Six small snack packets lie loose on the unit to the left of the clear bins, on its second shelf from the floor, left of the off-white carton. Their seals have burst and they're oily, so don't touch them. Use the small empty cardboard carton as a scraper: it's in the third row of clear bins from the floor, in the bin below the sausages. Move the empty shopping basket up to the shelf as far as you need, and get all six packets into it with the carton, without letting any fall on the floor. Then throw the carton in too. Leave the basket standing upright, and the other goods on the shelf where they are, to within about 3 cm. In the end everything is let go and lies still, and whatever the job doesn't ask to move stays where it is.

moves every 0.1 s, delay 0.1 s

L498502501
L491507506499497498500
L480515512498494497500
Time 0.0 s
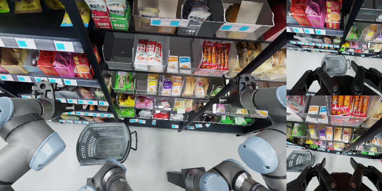C559 R597635322495588547600500509088 L414635307499588548600497507088

L467527520497489494500
L453540528495484492500
L441554535494479490500
L432570540493475489500
L425586542492471487500
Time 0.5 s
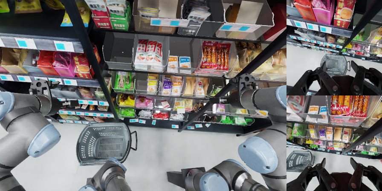C559 R597635322495588547600500509088 L402645314499590544597491522088

L421602543491467486500
L439583532493474489500
L440595530492471489500
L441608527491469489500
L454589520493475491500
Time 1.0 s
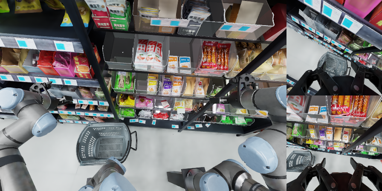C559 R597635322495588547600500509088 L381672325499593536584482551088

L453606518492471490500
L456621513491468490500
L466599509492473492500
L468616504491469491500
L473628498491466491500
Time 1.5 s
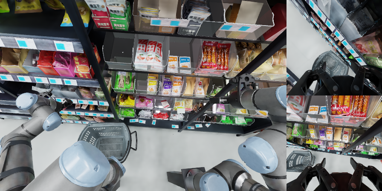C559 R597635322495588547600500509088 L368704330498596527563480575088

L480604497492473493500
L485617490492469493500
L491625483491467493500
L495601484493473494500
L500610477492470494500
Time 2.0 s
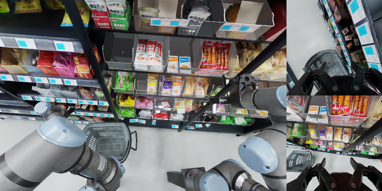C559 R597635322495588547600500509088 L362739328499598518534483592088

L507614471491469495500
L513620464490466495500
L513595469492473497500
L518592465492473497500
L521587463492474498500
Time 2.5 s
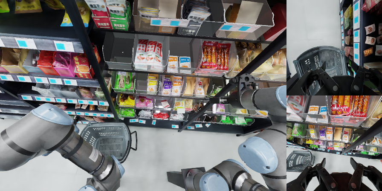C559 R597635322495588547600500509088 L365771320499600510504490599088

L525585460492474498500
L526579460493475498500
L526569462494477499500
L523555468495481499500
L517539475496486499500
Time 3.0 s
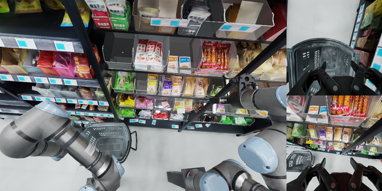C559 R597635322495588547600500509088 L372794309500600502478498598088

L512525483497491499500
L507514490498495500500
L504508494
L502504497
L501502498
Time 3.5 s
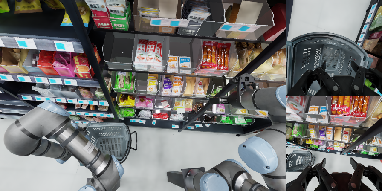C559 R597635322495588547600500509088 L374800305500600500471500596088

L501502499
hold
hold
hold
hold
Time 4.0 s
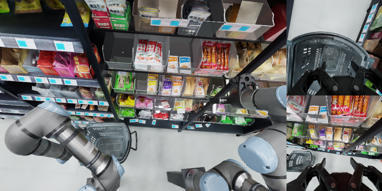C559 R596635322495588547600500509088 L375800305500600500471500596088

R500501502
R498502506
R497505514502500500500
R495508523503500500500
R493513533505501500500
R491517542507501500500
R490521549508501500500
R490526555509501500500
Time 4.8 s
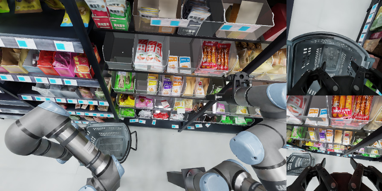C559 R594639331495586551600500509088 L375800305500600500471500596088

R490530560510501500500
R491534563511502501500
R492538564512502501500
R494541563513502501500
R497545561514503500500
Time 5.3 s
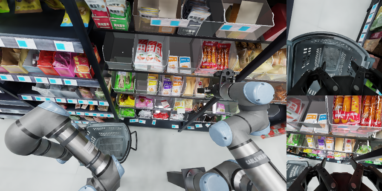C559 R591648350495579561600500507088 L375800305500600500471500596088

R500547557514503500500
R502549552515503500500
R505550547515503500500
R508550540515503500500
R511549534515503500500
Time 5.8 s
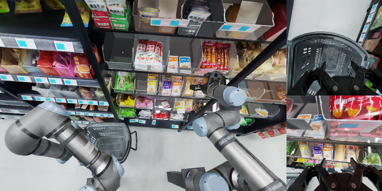C559 R591662366497569572600500504088 L375800305500600500471500596088

R514547527515504500500
R517545520514504500500
R518543513514504500500
R520540507514504499500
R520536502513504499500
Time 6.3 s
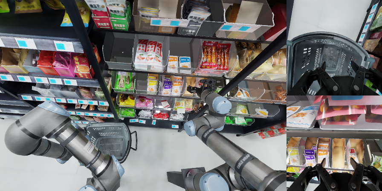C559 R595676373499557582600500501088 L375800305500600500471500596088

R521532497512504499500
R521528493511504500500
R520524491510503500500
R519520489509503500500
R517517489508503500500
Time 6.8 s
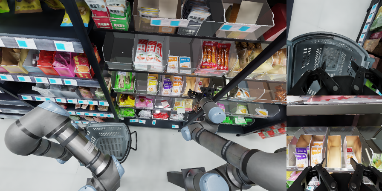C559 R600685372503547588600500497088 L375800305500600500471500596088

R515513489507502500500
R512510491506502500500
R509507493504501500500
R506505495
R504503497
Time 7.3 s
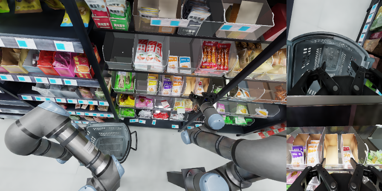C559 R604688370504541591600500495088 L375800305500600500471500596088

R502502498
hold
hold
hold
hold
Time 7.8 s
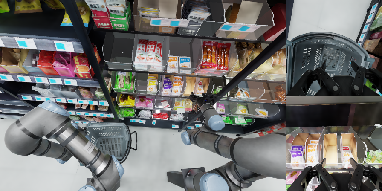C559 R605688369504541591600500495088 L375800305500600500471500596088

hold
R501502505501500499460 L498505500500500500460
R501503511502500499460 L496511500500499500460
R501505516503500499460 L495517501500499500460
R501505519504500500490 L494521501
R501506521504500500460 L494523501500498499460
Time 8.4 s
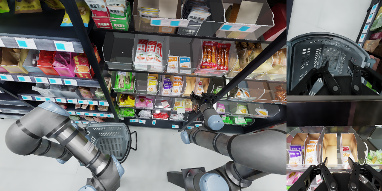C559 R605689372505539592600500495058 L374803305500600500470500595056

R501507521504500500464 L493524501500498499460
R501507522504500500475 L493524500500498499460
R501507522504500500475 L493525500500498500460
R501505517504500500485 L495519500500498500467
R501505517 L495519500500498500482
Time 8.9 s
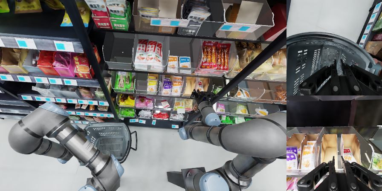C559 R605692378505536593600500495022 L371810305500600500468500595009

R501506518 L494518500500497500492
R501506520 L493519499500497500493
R501507522 L493520499500497500500
R501507523 L493521499500497500500
R501508524 L493522499500497500500
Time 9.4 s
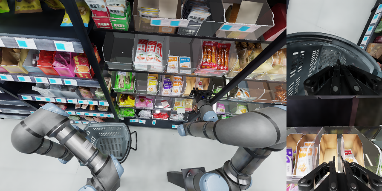C559 R606694383505534594600500495022 L369815305500600500466500594000

R501508524 L493522499500497500500
R501508523 L493520499500497500500
R501507520 L489515501500497500500
R501506517 L485510503500497500500
R500505514 L482506504500497500500
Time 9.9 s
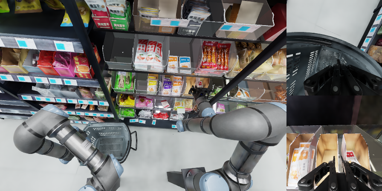C559 R606696390505534594600500495022 L367820305499600500463500593000

R500504513 L480504505500497499500
R500504512 L478502505500497499500
R500503511 L480502505
R500502508500500500478 L479501506499497500500
R500501506500500500478 L479501506
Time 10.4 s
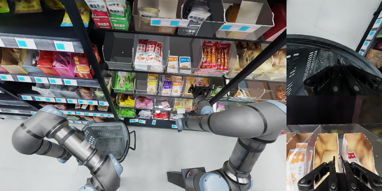C559 R606697393505534594600500495022 L360821307500600500460500592000

R500501504500500500478 L478500506500497500500
R500500502 L476500506
R500500501500500500490 L476500507500497500500
L478500506
R500494500 L480500506
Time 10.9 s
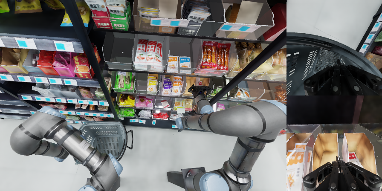C559 R606697394505534594600500495002 L354821309500600500458500591000

R500488500 L481499505500498500500
R500482499 L482500505
R499477498 L482500505500498500500
R499475498 L482500505
R499474497 L483500505500497500500
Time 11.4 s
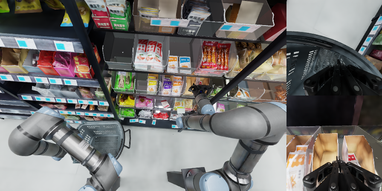C559 R606693394505534594600500495002 L348821310500600500456500590000

R499474497 L483500505
R500474497 L484500504
R500474497 L484501504
R500475496 L484501504500498499500
R501475496 L485501504
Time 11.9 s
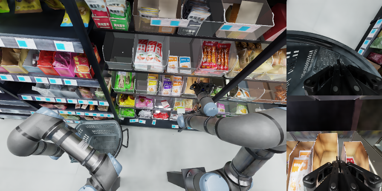C559 R606686393505534594600500495002 L343821312500600500454500589000

R501474495 L485501504500498499500
R501474495 L485501504500498500500
R501474495 L485502504499498500500
R501474495 L484502504499498500500
R501474495 L484502504499498500500
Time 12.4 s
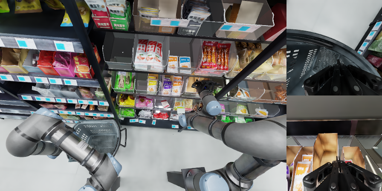C559 R606679392505534594600500495002 L338821313500600500452500588000

R501479496 L488502503
R500485491 L488501503500498500500
R500491486 L488501503
R499495481 L486501503500498500500
R499498477 L485501504
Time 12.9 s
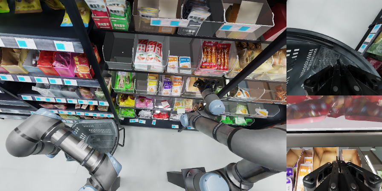C559 R607674390505534594600500495002 L334821314500600500451500587000

R499498476 L485502504500498499500
R499498475 L484502504
R499499475 L484502504500498499500
R498499474 L484502504
R499499480 L489501503
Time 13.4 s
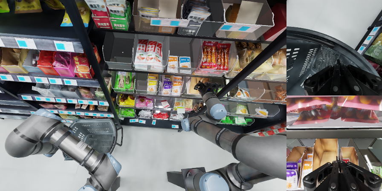C559 R606674383505534594600500495002 L329821316500600500449500586000

R498500480 L489501503500498500500
R498500480 L489501503
R498501478499500500499 L487502503500498500500
R498501476 L486502503
R498502475 L485502504500498500500
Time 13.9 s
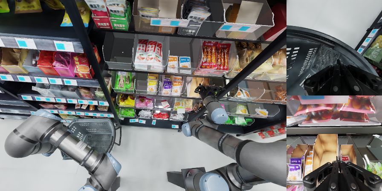C559 R606674376505535594600500495002 L325821317500600500448500585000

R498503475 L485502504499498500500
R498503475 L485502504499497499500
R499502475 L485502504
R499501479499500501498 L488501503
R499501479 L488501503
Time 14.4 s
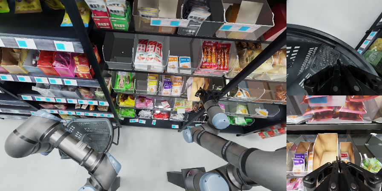C559 R606676369505535593600500495002 L320821318500600500446500584000

R499502478 L487501503500498500500
R498502477 L486502503
R498503476 L485502503
R498503475499500500498 L485502503500498500500
R498502475 L485502504
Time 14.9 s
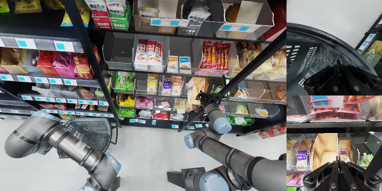C559 R605676363505536593600500495002 L315821319500600500445500583000

R498502475 L485502504
R498503474 L485502504500498500500
R499502479 L488502503
R499502479498499500498 L488502503
R499502478497498500498 L488501503500498499500
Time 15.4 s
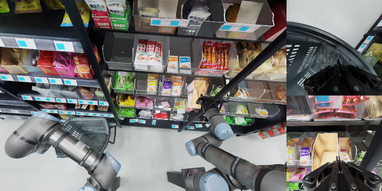C559 R605677356505537593600500495002 L311821320500600500443500582000

R499502477495497500498 L487501503
R498502475494497500498 L486501504500498499500
R498502475494496500498 L485502504
R497502474494496501498 L485502504500498500500
R497502474494496501498 L485502504
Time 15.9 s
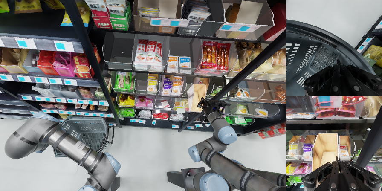C559 R605678349502542591600499498002 L306821322500600500442500581000

R497502474494496501498 L485502504500498500500
R498501479495497500498 L488502503
R495502481496496500498 L496501504500496499500
R491502482496495500498 L505501505501495499500
R488503481496494500498 L512500506501493499500
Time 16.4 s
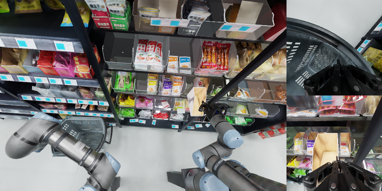C559 R604678342498547588600500502002 L303821323500600501440500580000

R485503481496493500498 L517500507502492499500
R484504480496493500498 L521499509502492499500
R484504480496493500498 L521498509502492499500
R483504480496493500498 L521497510502492499500
R484504480496493500498 L521497510502492499500
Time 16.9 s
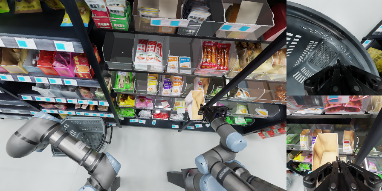C559 R599679337492551586600500509002 L308821325501600502433499574000

R481504484496492500498 L521497510503492499500
R479503488497491499498 L522497510503491499500
R477503492497491499498 L523497510503491499500
R476503494498490499498 L523497511503491499500
R475503495498490499498 L524497511503491499500
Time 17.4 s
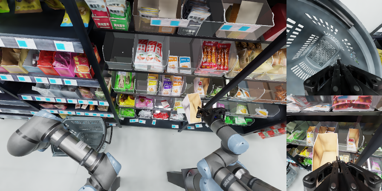C559 R594680333486554583598500517002 L314820328502600505427498568000

R475503496498490499498 L524497511503491499500
R475502496498490499498 L524497511503491499500
R475502496498491499498 L524497511503490499500
R475502496498491499498 L524497511503490499500
R474502496498491499498 L524497511503490499500
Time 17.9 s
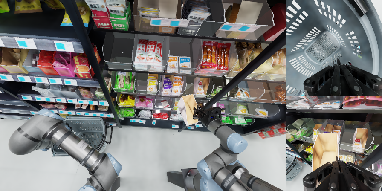C559 R586681331478556580596499527002 L321820331502600509420496560000

R474502496498490499498 L524497511503491499500
R474502496498490499498 L524497511503491499500
R474502497498490499498 L524497511503491499500
R474503497498490499498 L524497510503491499500
R475503497498490500498 L523497510503491499500
